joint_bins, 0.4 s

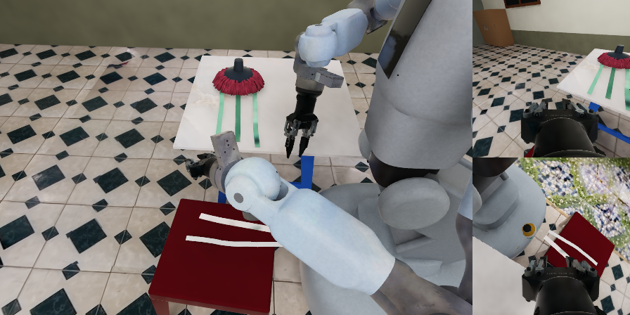R joints -57 34 -4 137 -31 -20 -71, 242 -95 49, 12 38 -92, 82 49 30, 43. L joints 45 -57 0 -106 -20 36 27, 513 -2 106, 52 -70 -50, -82 -56 -6, 33. Camera 367 585 692, 4 -71 -70, -100 -6 0

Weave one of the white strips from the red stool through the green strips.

199 188 28 86 74 158 83 104 101 127 160 136 132 134 151 78
